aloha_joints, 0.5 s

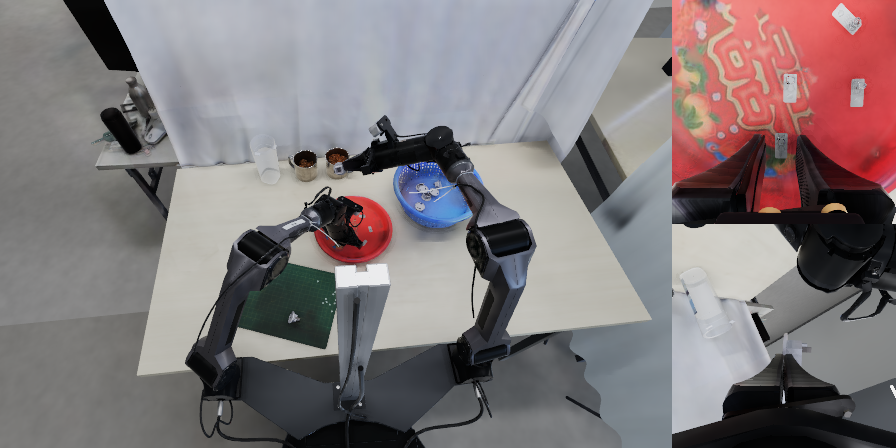R joints 10 108 -96 65 66 -57, 416 -31 323, 19 88 -44, -80 40 45, 2. L joints -40 131 -95 -1 47 2, 375 -15 28, 16 -14 -98, -65 -76 0, 25. Camera -161 35 972, 53 -3 -85, -6 -100 0
[-0.695, 2.282, -1.653, -0.017, 0.816, 0.035, 0.25, 0.176, 1.883, -1.684, 1.138, 1.160, -0.992, 0.02]

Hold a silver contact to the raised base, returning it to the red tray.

[-0.695, 2.283, -1.629, -0.025, 0.799, 0.041, 0.00, 0.176, 1.883, -1.683, 1.138, 1.160, -0.992, 0.00]
